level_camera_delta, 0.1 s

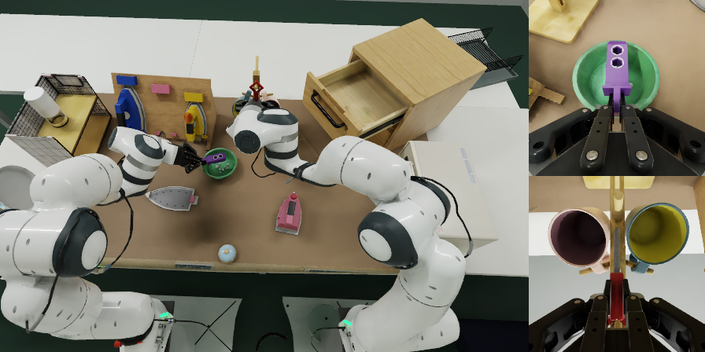R -23 789 737, 5 49 87, -100 -1 6, 16. L -232 969 588, 64 74 20, 29 1 -96, 9. Camera 1046, 1 88 48, 100 -1 0

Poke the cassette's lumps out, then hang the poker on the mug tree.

R499501507502499499485 L500500500500500500491
